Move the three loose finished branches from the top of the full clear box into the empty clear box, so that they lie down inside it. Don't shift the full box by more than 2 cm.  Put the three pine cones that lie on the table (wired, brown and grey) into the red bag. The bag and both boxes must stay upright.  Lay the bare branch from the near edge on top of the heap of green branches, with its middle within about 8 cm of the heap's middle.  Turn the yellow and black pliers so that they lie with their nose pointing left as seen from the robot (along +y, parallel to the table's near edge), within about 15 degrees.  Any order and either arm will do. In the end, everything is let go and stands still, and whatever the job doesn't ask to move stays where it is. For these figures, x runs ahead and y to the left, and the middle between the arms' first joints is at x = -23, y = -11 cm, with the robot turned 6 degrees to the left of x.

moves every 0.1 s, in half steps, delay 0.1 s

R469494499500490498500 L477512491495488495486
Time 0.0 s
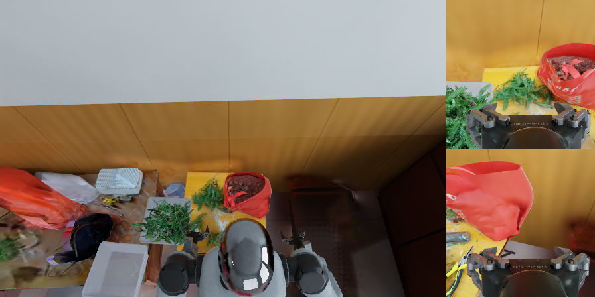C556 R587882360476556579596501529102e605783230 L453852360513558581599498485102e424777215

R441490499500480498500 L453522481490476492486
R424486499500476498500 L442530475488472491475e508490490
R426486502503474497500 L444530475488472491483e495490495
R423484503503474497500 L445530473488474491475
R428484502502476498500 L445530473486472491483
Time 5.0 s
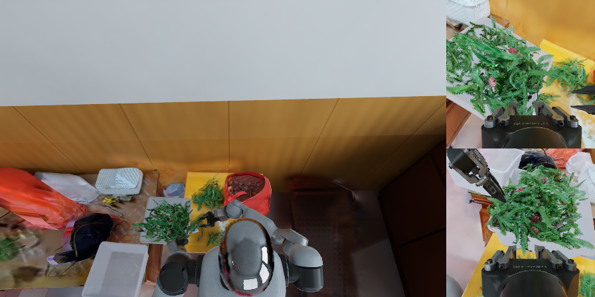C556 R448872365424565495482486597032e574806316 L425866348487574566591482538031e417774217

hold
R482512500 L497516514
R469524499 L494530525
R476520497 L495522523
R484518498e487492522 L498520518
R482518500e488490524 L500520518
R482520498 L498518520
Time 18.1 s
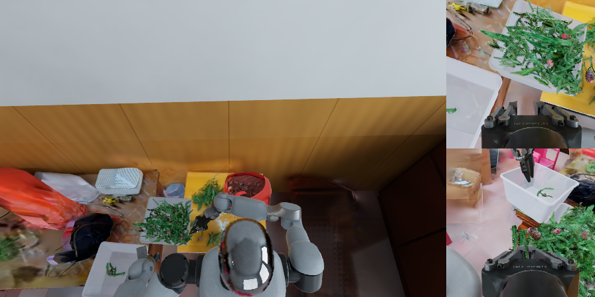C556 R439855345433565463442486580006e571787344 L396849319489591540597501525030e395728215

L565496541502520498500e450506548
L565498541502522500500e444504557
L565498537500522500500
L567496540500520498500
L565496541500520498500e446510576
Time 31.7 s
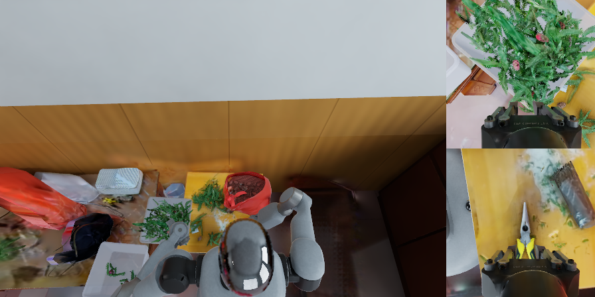C556 R533920354500600500514500599033e578766358 L422865344478597513578509561028e388780260

R500504498 L527506563494504501500
R498502498500498502516 L520504566494502501500e452466639
R498500498500498502516 L509502568493502503500e464464631
R500500498500500500514 L507502571495504503500
L507504569496502501500
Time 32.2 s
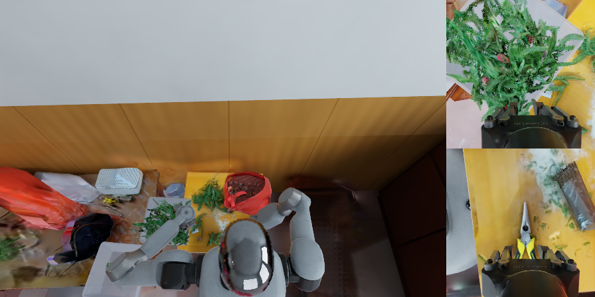C556 R533921354500600500513500599046e577766358 L428866359479597509580512559028e383779286

R500470498 L503504560496500501495e504488575
R500440498 L500502553496502501495e504486564
R499430504 L500502547
R515434499502504502500 L501502549498500500500
R530436494501508504500 L506504548496500499500e514492554
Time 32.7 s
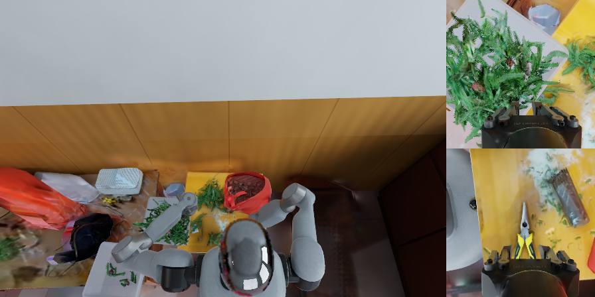C556 R533910354500600501514499599048e582758360 L429866374479598506581514558024e385778303

R534446493499508504500 L500502545e509484553
R542456495501510506500e543448501 L498502553496502501500
R555462494502514509500e550446497 L503504562494502501500
R544478496502508502500 L501502543
R543480493501508504500 L484506535494498501495e506476544
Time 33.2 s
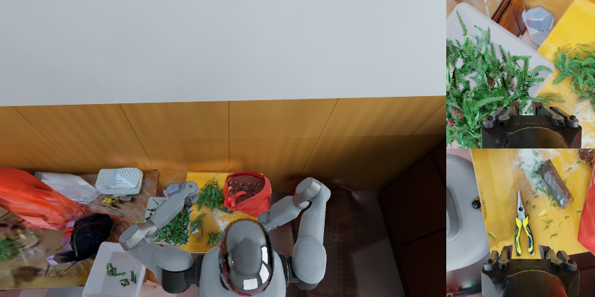C556 R545899353495600502523499597048e596745359 L430866389479598503581515557024e390777317

R549474492502512509500 L477512546490500500495e512470558
R573472494503516507500e565458476 L446512547491500504500
R565470492503516507500e561460473 L436522521487498503500
R540482497502508502500 L458516503491498502500
R536484496502508502500 L487504503e490470516
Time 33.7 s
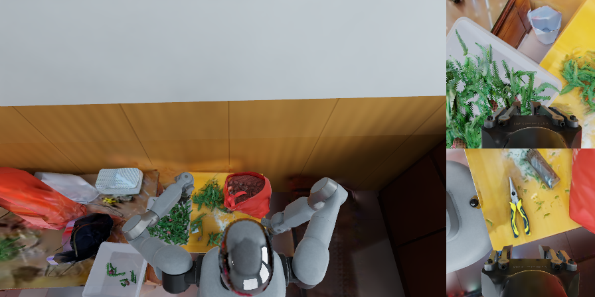C556 R557893351490599505533499594048e608738355 L420870395478597495581521555019e392773324

R535480498501508506500 Le485462519
R544482494501510504500 L496498501
R525490497502506502500
R517492498500504502500
R518490500502504502500 L503502497e490468516
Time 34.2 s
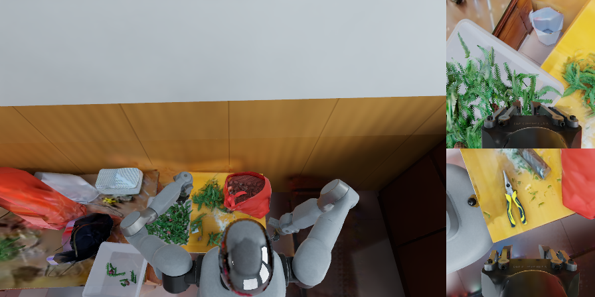C556 R564889350486599506539500592048e616734349 L420870396478597495581521555019e390768327

R521490499502504502500e528490477 Le489462520
R517492496500504502500 L491496502
R515492499500504502500
R512492503502504502500 L499502496
R513494499 Le495472515
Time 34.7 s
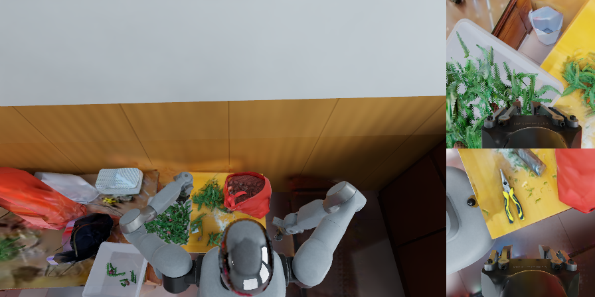C556 R569887350485599507542500591048e620732346 L420870395478597494581522554019e389764329

R513494499502502502500 Le494468517
R508496500 L497498503
R504498499
hold
hold
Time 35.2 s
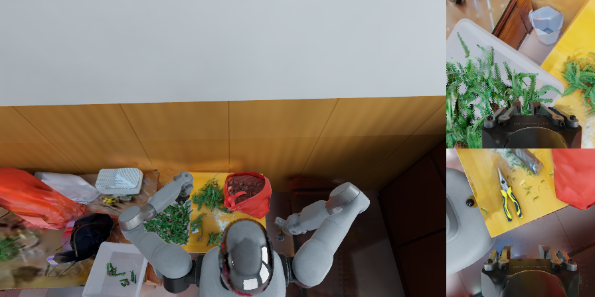C556 R570887350484598508543500590048e622731344 L420870395478597494581521555019e389762331

hold
hold
hold
hold
hold
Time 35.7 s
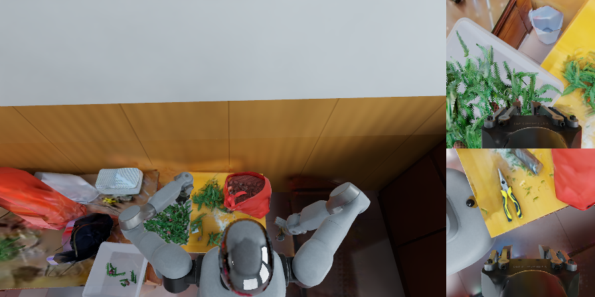C556 R570887350484598508543500590048e622731344 L420870395478597494581521555019e389761331

L492526498
L488552497
L486566491
L486564491
L487550493
L490538492
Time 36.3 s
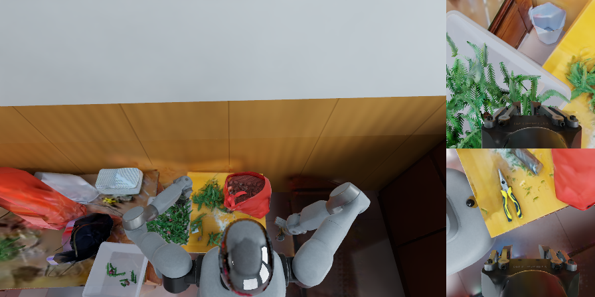C556 R570887350484598508543500590048e622731344 L417883395478597495581521555019e392765331

L497520495498500500482
L501508496498500500482
L502504498500500500490
L503502497500500500494
L503502497500500500494
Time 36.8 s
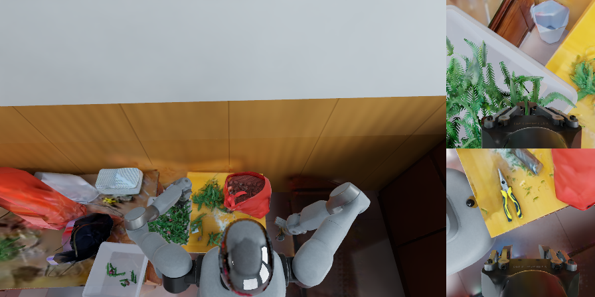C556 R570887350484598508543500590048e622731344 L416886395478597494581521555007e392766332

L505502497500502500494
L507480504
L515458507
L517446516
L518444518
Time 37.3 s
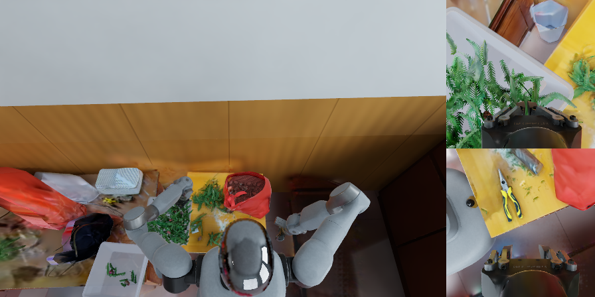C556 R570887350484598508543500590048e622731344 L418881395478597494581522555007e392765332

L510466510e494478509
L503488507e496484507
L496500499
hold
L500498502
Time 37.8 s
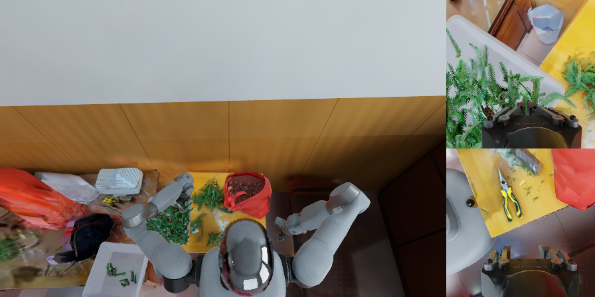C556 R570887350484598508543500590048e622731344 L420876396478597494581521554007e390761332

L500498502
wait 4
L518456500506496499495
L537412500511492498495
L547408484515494497495
L545430457515494497495
L530464431510496500495
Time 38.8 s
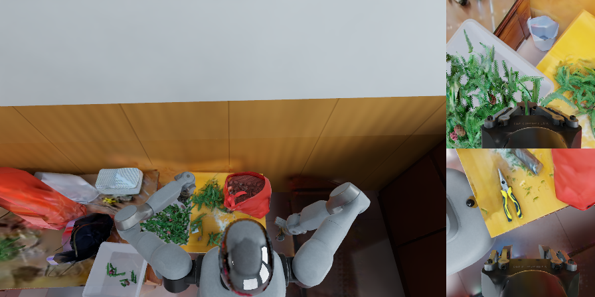C556 R570887350484598508543500590048e622731344 L425861394479598501577516562007e385757329

L524484428510498500495
L517498422508498500495
L515500423507498497495
L515502425507498497495e476478468
L513502425506496499495e478478470
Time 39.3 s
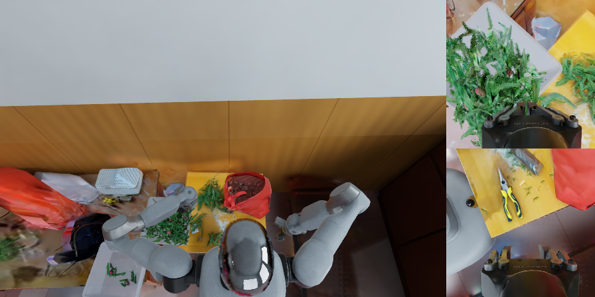C556 R570887350484598508543500590048e622731344 L429858375479597510573509567007e377752317

L513500425506498499495
L514500427506498499495
L507500422506496499495
L505500423506496499495
L495502423504498501495
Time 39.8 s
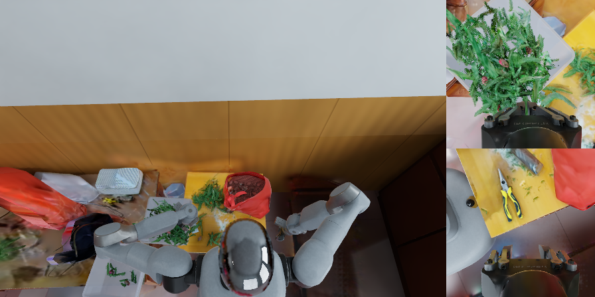C556 R570887350484598508543500590048e622731344 L430857357477596516570505571007e371748308

L492502426504498501495
L479500428504498501495
L475500429504498501495
L466500433502498502495
L463500436499498504495
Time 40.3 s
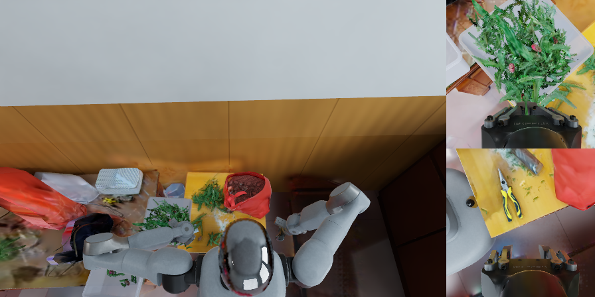C556 R570887350484598508543500590048e622731344 L424857342476595520568502573007e367741298

L455500445501498504495
L455500447501498504495
L448500447
L448500449499498504495
L443500450
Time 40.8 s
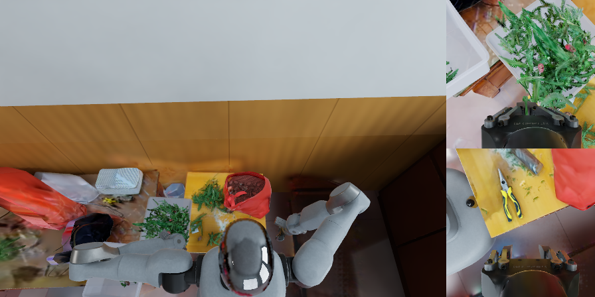C556 R570887350484598508543500590048e622731344 L412857329472594521567503574007e365730288

L445500453497500503495
L440500456497500505495
L439500462
L434500465495500505495
L430502464495498505495
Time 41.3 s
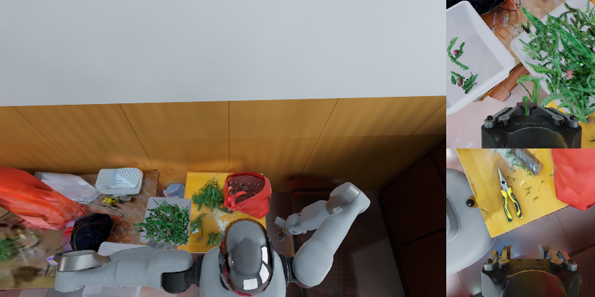C556 R570887350484598508543500590048e622731344 L396856318469593519566507575007e365716279

L431502470495500503495
L425500469493500505495e508454492
L425500477495500505495e509458498
L426500481493500505495
L425500479493500505495
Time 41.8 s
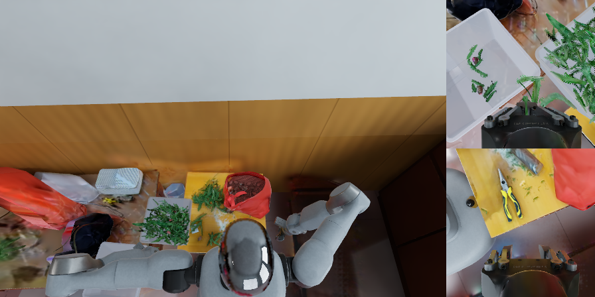C556 R570887350484598508543500590048e622731344 L381856313467593515566511574007e367706275

L424498483495502503495
L423500479493500503495
L420500480493500505495
L422498483493502505495
L422498483493500505495
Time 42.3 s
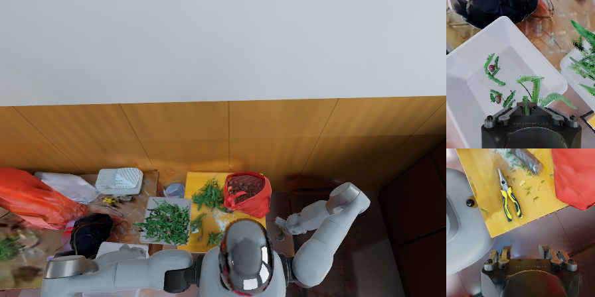C556 R570887350484598508543500590048e622731344 L361856308466593510567517572007e368700273

L422502483493500505495
L424506483493500505495
L426518483493500505495
L429530486495502503495e490522524
L443546491496502501495e487538532
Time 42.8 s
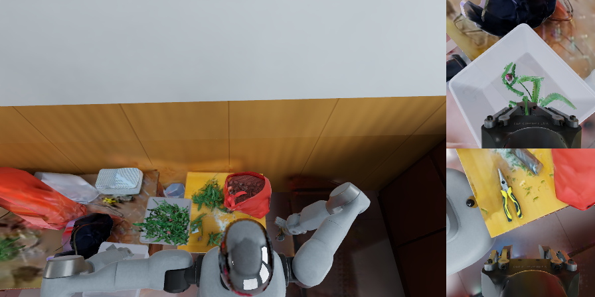C556 R570887350484598508543500590048e622731344 L345860305464593506567521571007e368702274

L448554493
L467564501498500502495
L474566496
L484570500
L484570500
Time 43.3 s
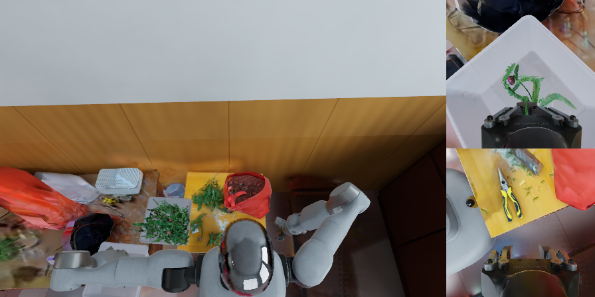C556 R570887350484598508543500590048e622731344 L338874305464593505567523571007e365714281

L485568503
L483568502
L484562500
L486552499
L486542499
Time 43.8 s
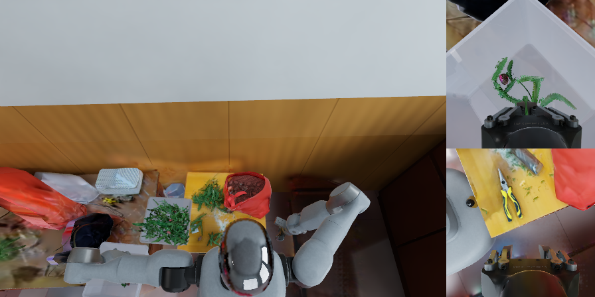C556 R570887350484598508543500590048e622731344 L336892306464593504567523571007e365730287

L490524498
L490518498
L492522498
L497524497
L495518497
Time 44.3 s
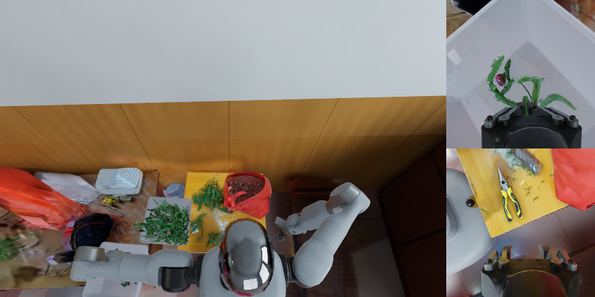C556 R570887350484598508543500590048e622731344 L335898307463593504567523571007e365737289

L498518498
L500518498
L503518497
L501518496
L503514497
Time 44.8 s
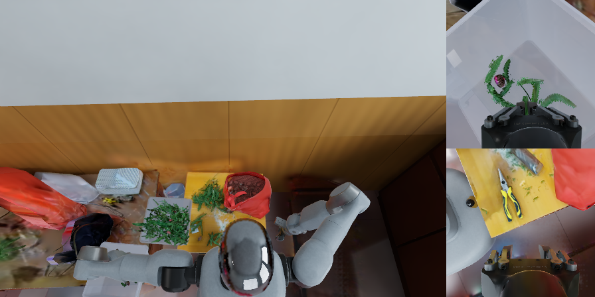C556 R570887350484598508543500590048e622731344 L334902307463593505567523571007e366740290

L503508497
L501504494
L499502494
L501502494
L501502494
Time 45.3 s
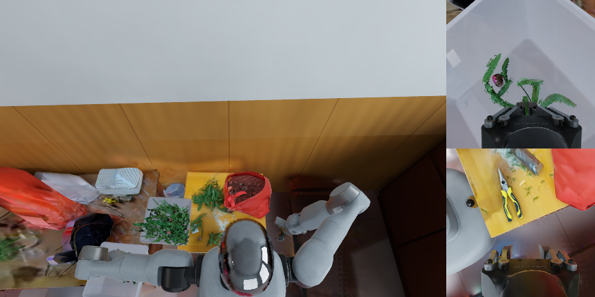C556 R570887350484598508543500590048e622731344 L334902307463593504567523571007e366741290

hold
hold
hold
hold
L498500500500500502522
L498500500500500502522
